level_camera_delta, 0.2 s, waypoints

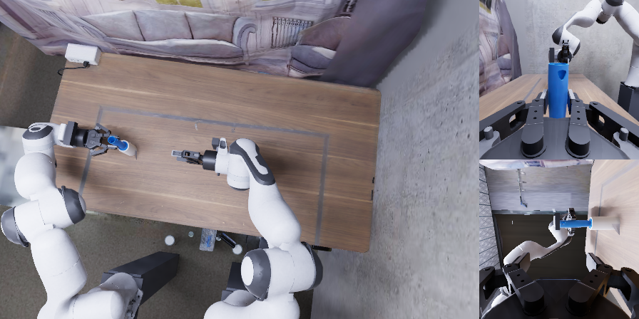R -244 1203 240, -99 1 14, 1 100 0, 85. L -503 1258 306, 99 -1 -14, -14 2 -99, 28. Camera 1426, 0 98 18, 100 0 0

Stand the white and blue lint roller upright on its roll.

R500500500500500500501 L502503501498500502540
